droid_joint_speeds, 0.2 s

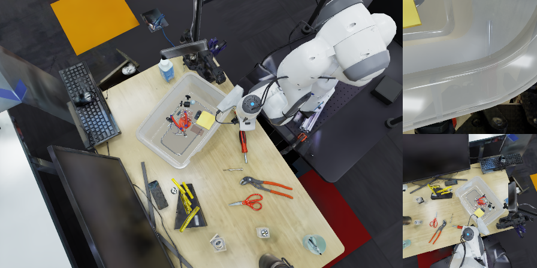R joints 20 15 -37 -164 -10 169 -105, 279 -143 24, -17 -16 -97, -98 -9 19, 43. Camera 719 84 1252, -18 -22 -96, -77 64 0

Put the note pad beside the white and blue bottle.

[0.55, -0.60, -0.69, 0.03, -0.62, -0.55, 0.37, 0.51]
